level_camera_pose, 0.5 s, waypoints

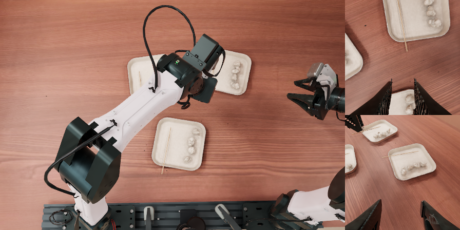R 311 724 302, -70 55 46, 55 2 83, 44. L 61 756 323, 24 93 26, 90 -11 -43, 28. Camera 894, -2 95 31, 100 2 0
R578681326430555546555502583044 L515689331524593526590489457028

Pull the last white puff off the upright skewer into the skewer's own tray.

L513687331523593530589492456028
